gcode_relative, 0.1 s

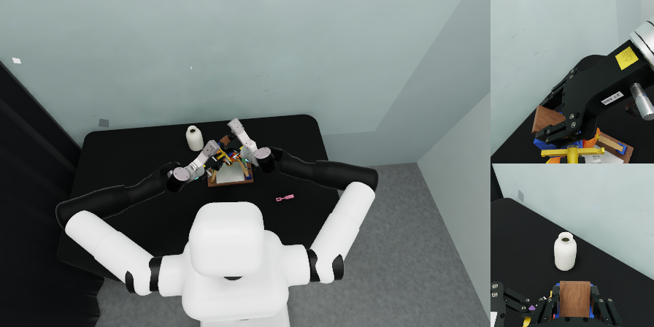R 544 22 268, 69 56 -46, 65 -76 3, 40. L 493 46 229, 65 -58 -49, -74 -63 -23, 15. Camera -132 -21 1238, 50 -3 -87, -6 -100 0

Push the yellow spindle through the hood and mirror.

T1 G91 G1 X0.6 Y-0.1 Z0.1 A0.0 B0.0 C0.0 S0.0
T2 G91 G1 X0.0 Y0.0 Z0.0 A0.0 B0.0 C0.0 S0.0
